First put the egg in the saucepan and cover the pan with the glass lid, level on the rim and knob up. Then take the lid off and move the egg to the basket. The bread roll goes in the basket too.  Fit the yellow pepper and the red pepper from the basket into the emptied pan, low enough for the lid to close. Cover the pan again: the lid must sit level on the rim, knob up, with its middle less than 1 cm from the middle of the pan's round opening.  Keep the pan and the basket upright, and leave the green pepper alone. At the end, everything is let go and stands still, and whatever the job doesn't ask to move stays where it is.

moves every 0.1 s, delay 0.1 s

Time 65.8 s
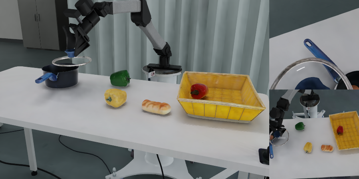C519 R433563548440558445432500573057

R522498474499493501490
R519503474499494501490
R515516475499494501490
R512530476500495501490
R508538481501496500490
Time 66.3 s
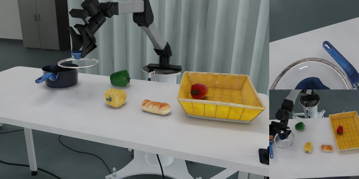C519 R441563538444556439426500568057

R505548487502497499490
R502549489
R500545491
R500546493
R499542493
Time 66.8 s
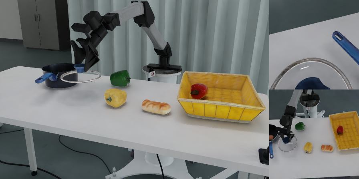C519 R444578535446557438425500566057

R499539493
R500533494
R501530495
R501528496
R502527496
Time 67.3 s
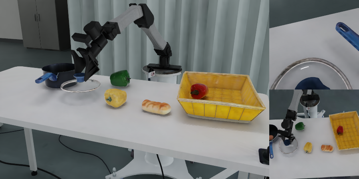C519 R443587534445556438425500566057

R502528497
R503529498502498498490
R504526499503499498490
R504526500503499498490
R504526500503499498490
